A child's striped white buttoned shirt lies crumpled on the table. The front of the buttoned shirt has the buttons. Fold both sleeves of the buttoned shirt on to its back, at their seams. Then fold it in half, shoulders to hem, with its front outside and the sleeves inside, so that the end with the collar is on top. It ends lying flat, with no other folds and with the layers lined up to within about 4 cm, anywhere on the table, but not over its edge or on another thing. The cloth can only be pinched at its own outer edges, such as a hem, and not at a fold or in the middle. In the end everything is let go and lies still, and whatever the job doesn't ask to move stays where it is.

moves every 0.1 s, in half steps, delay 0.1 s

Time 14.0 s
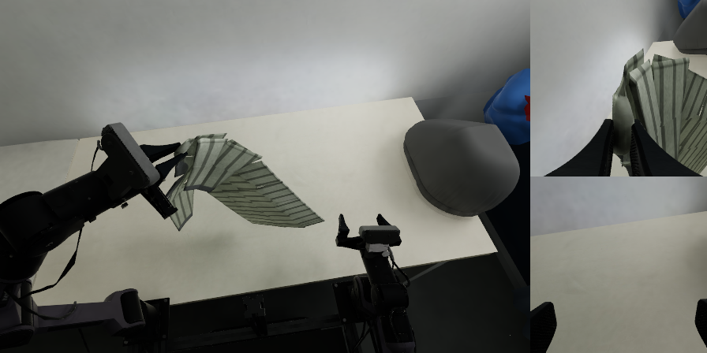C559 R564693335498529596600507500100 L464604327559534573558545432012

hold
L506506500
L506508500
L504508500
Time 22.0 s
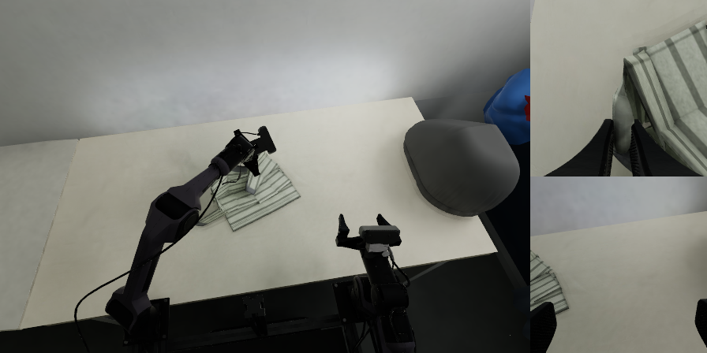C559 R564693335498529596600507500100 L485720405506585552542545421012

L502550496492502503490
L503538490492502503490
L501526488492502503490
L499524488492502505490
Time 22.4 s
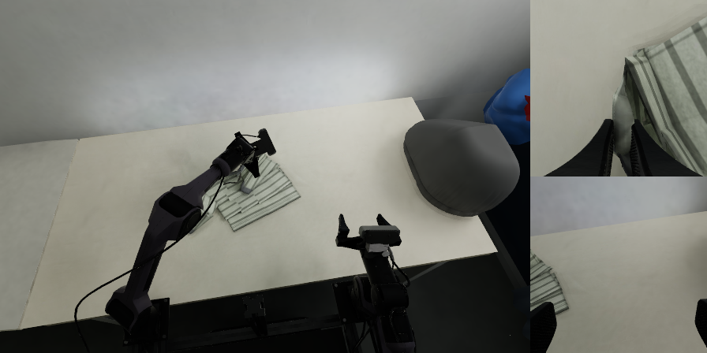C559 R564693335498529596600507500100 L486725407507586551542544420012

L497520490494502505490
L497518490494502505490
L497516490494502505490
L497514490496500504490
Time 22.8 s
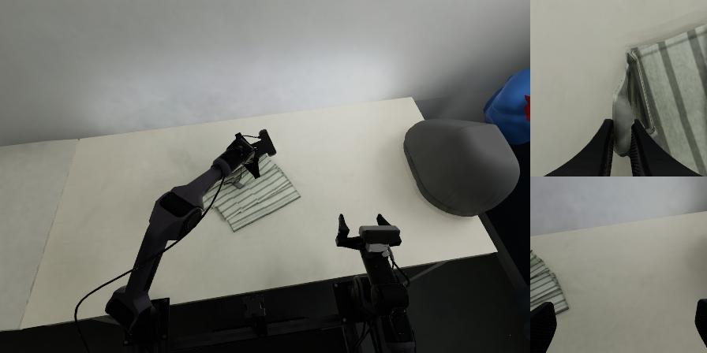C559 R564693335498529596600507500100 L486725406507586550541543420012

L499514492
L498512494
L498512494
L496510496
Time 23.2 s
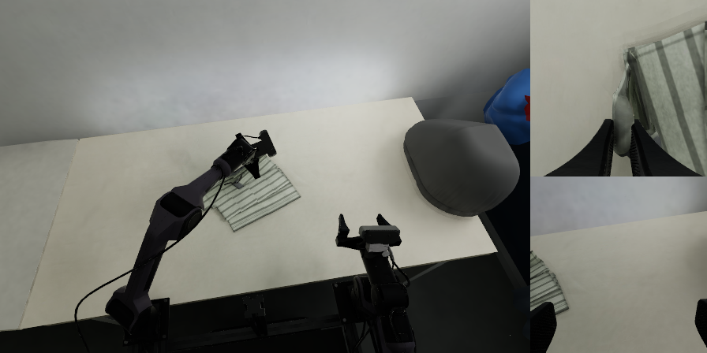C559 R564693335498529596600507500100 L486726406507587549540543419012

L496510496
L496508496
L498506498
L498506498
